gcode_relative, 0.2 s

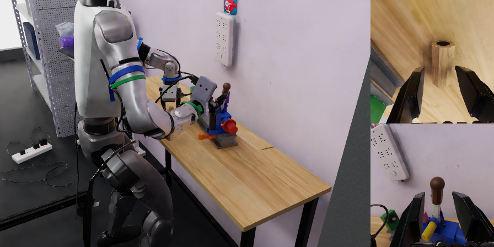R 301 -47 191, 86 48 15, 51 -81 -28, 37. L 222 204 30, 1 0 -100, -94 35 0, 39. Camera -87 -875 585, 28 83 -48, 95 -32 0

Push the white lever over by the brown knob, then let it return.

T1 G91 G1 X0.0 Y0.0 Z0.0 A0.0 B0.0 C0.0 S36.8
T2 G91 G1 X-0.2 Y0.1 Z-7.2 A0.0 B0.0 C0.0 S38.7
